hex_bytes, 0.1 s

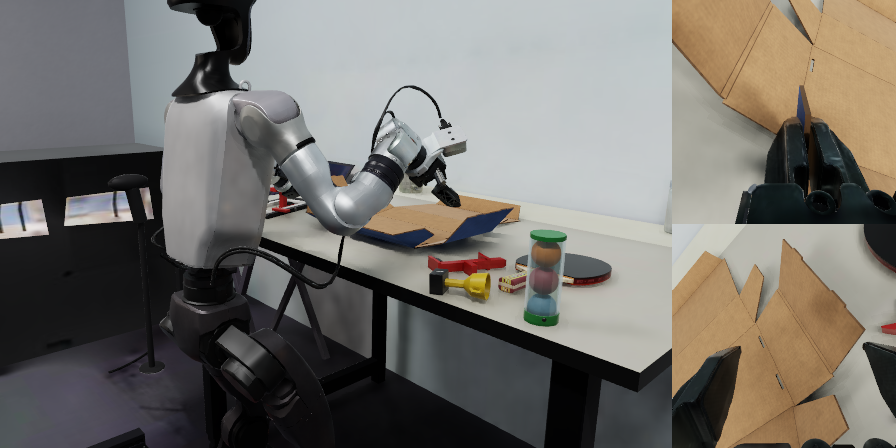R 211 182 1060, 65 59 48, 17 50 -85, 76. L -48 249 1345, 66 50 56, 74 -36 -57, 2. Camera 317, 0 23 97, 100 0 0

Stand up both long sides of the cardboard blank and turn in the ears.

78F7A08388577BA8680B67B17D476C8018057EDFFF
